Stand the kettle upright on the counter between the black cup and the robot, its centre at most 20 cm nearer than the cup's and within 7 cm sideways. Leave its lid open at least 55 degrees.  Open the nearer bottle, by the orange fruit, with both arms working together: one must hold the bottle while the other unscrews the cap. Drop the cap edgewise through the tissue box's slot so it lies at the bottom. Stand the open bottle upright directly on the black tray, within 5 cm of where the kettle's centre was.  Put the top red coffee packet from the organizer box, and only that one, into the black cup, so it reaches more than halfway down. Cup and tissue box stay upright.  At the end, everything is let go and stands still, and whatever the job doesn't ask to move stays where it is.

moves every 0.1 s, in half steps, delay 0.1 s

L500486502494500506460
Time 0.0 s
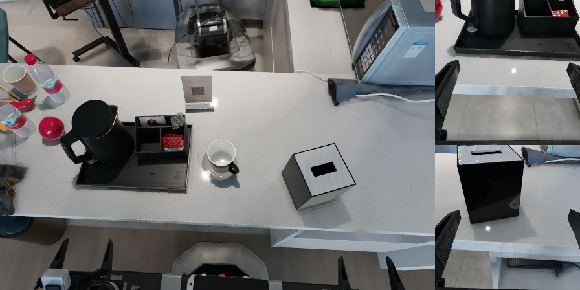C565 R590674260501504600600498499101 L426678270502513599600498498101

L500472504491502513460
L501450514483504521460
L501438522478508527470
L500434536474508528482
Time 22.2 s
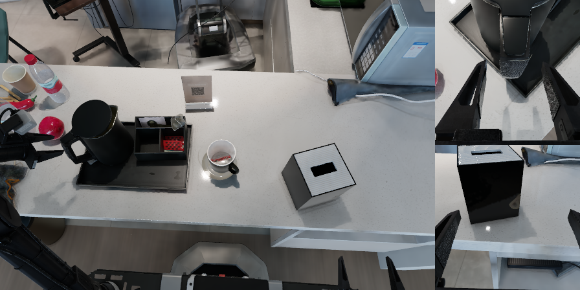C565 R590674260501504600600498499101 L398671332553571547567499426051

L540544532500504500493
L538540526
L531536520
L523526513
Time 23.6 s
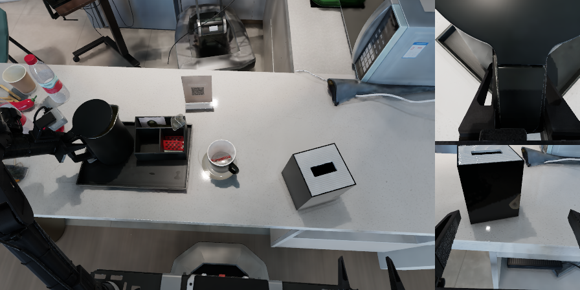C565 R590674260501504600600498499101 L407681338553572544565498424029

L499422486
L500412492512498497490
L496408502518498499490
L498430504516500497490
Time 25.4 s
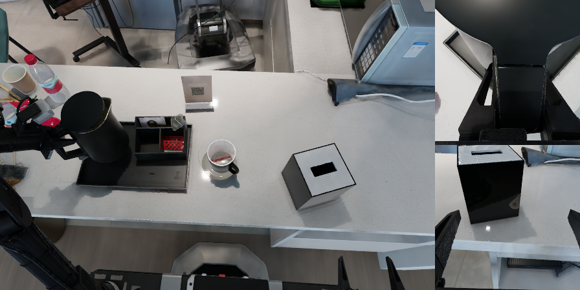C565 R590674260501504600600498499101 L407667335553572545565499424029

L534488456500506498490
L545482443500508500490
L551480437500508500490
L551480437502508500490
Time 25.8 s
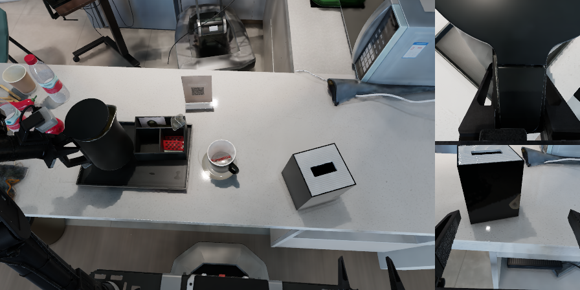C565 R590674260501504600600498499101 L414665326556571542562498422029

L551484439502508500490
L553486441500508500490
L557490447500510500490
L557494451500510500490
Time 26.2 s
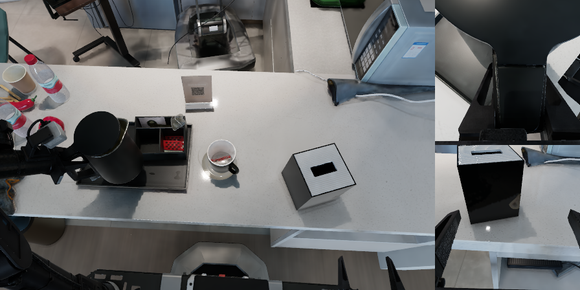C565 R590674260501504600600498499101 L423662315558571540558499419029

L562500458500510500490
L564504460500512500490
L568510468500514502490
L569514472498512502490
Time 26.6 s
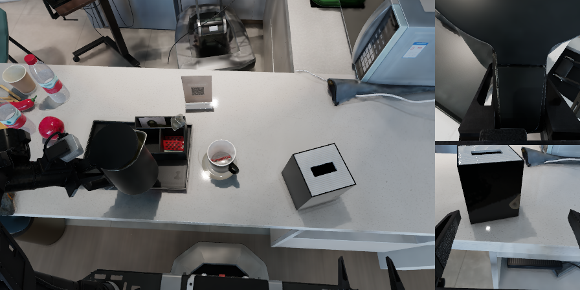C565 R590674260501504600600498499101 L435662308561571536553498415029

L573516476500514502490
L573516476500514502490
L573516476500514502490
L573516478502514502490
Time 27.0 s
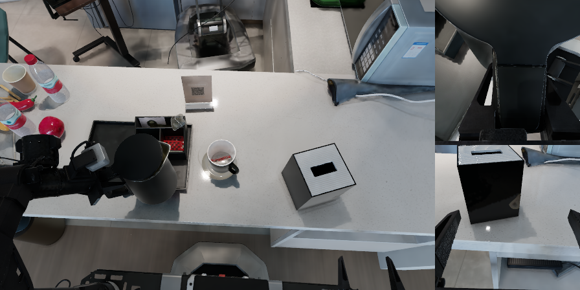C565 R590674260501504600600498499101 L449665304563571531546497411029

L571516480502514502490
L571514482502514502490
L571514482504514502490
L573514484504514502490
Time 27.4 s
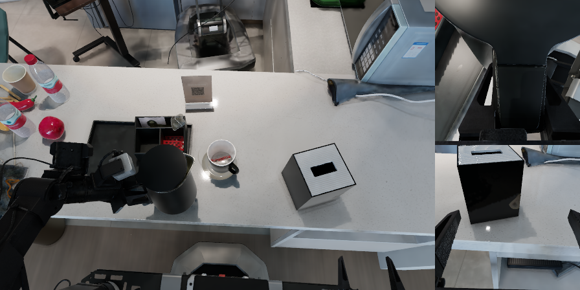C565 R590674260501504600600498499101 L463667299566571525539496408029

L573514486504514502490
L573514486506514502490
L574514492506512502490
L574516494506510502490
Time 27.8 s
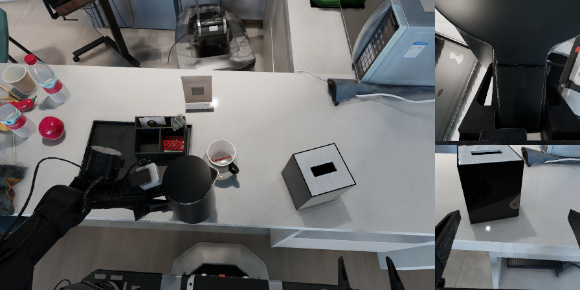C565 R590674260501504600600498499101 L476670294567571519531496405029

L574518502506508502490
L574520506506506502490
L549514511506502502490
L545514513508500502490
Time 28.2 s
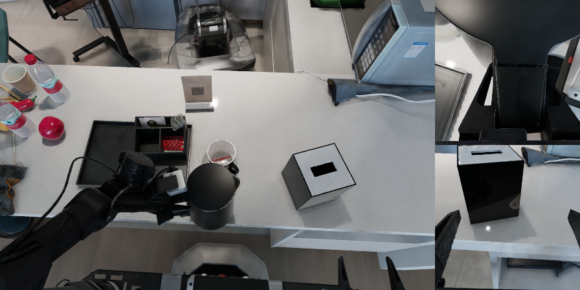C565 R590674260501504600600498499101 L489673292568572515526496403029

L543516518508496500490
L547514517508498500490
L535516514506500500490
L521520517508498500490
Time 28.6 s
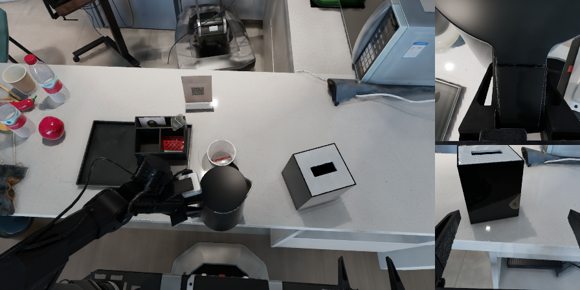C565 R590674260501504600600498499101 L495677292567573515526495404029

L513518521510496499490
L511514519508496500490
L511508517508498500490
L511506517508498498490
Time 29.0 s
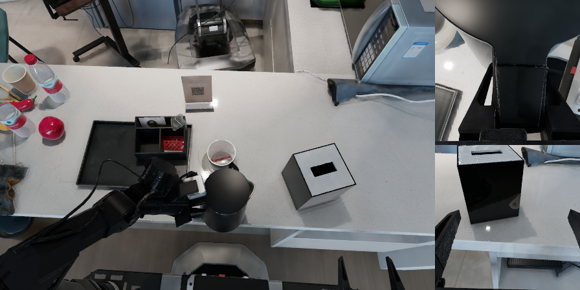C565 R590674260501504600600498499101 L496681293567573515526496404029

L507510516508498498490
L505514516508496500490
L503514514506496502490
L501512514504496502490
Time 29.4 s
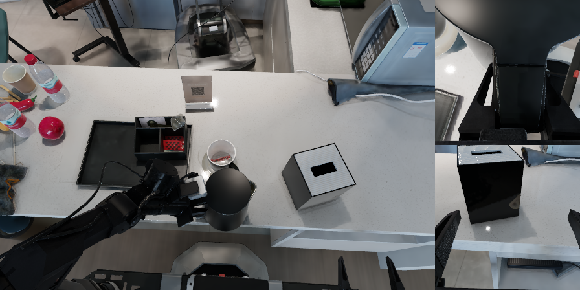C565 R590674260501504600600498499101 L497682293568571516526497403029

L501510512504496502490
L501510512504496504490
L499510512502496504490
L499510512502496504490
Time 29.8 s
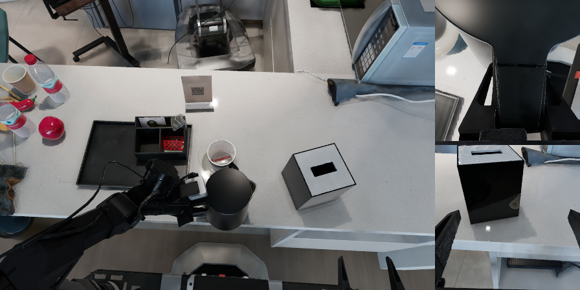C565 R590674260501504600600498499101 L497682294569571517526498403029

L499508510
L498508506
L496506504
L496506502
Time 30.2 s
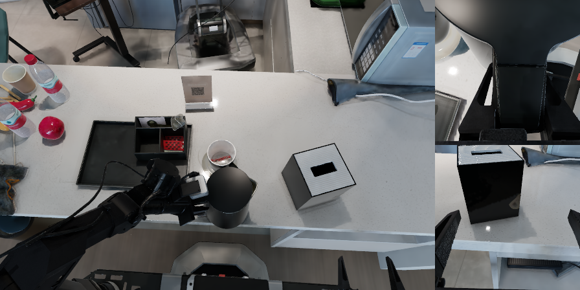C565 R590674260501504600600498499101 L498682295569571518526499404029

L496506502
L496506500
L496506500
L496506500
L496506500
L496506500
L498506500
L498504500
L498504500
L498504500
L498504500
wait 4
L498502500500500500528
L498502500500500500528
L502500496498500498523
L505498490496504496505
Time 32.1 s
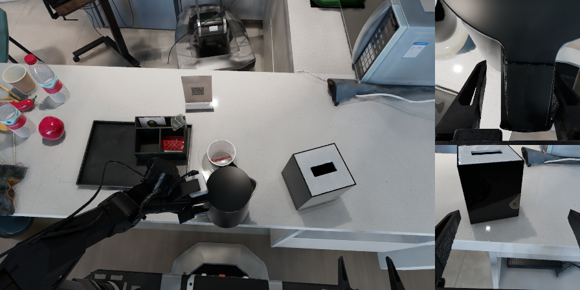C565 R590674260501504600600498499101 L497683296567571521529501404055

L506498492
L504498494
L502498496
L488484493
